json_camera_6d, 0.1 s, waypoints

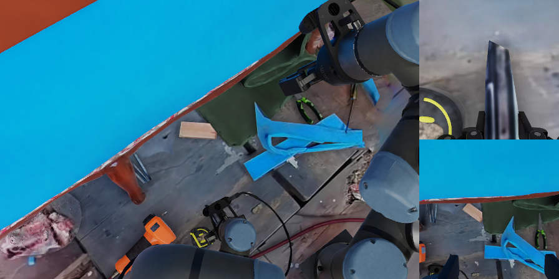R 175 -127 741, -26 -3 97, 83 -53 20, 87. L 39 279 1236, -12 14 98, 87 -46 17, 36. Camera 1268, 0 -37 -93
{"right": {"position": [0.175, -0.127, 0.741], "rotation": [-0.502, -0.850, -0.157, 0.826, -0.526, 0.204], "gripper": 0.087}, "left": {"position": [0.039, 0.279, 1.236], "rotation": [-0.473, -0.878, 0.072, 0.873, -0.456, 0.173], "gripper": 0.036}}

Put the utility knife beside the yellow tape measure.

{"right": {"position": [0.175, -0.127, 0.741], "rotation": [-0.502, -0.850, -0.157, 0.826, -0.526, 0.204], "gripper": 0.087}, "left": {"position": [0.040, 0.279, 1.236], "rotation": [-0.466, -0.882, 0.072, 0.877, -0.449, 0.174], "gripper": 0.043}}
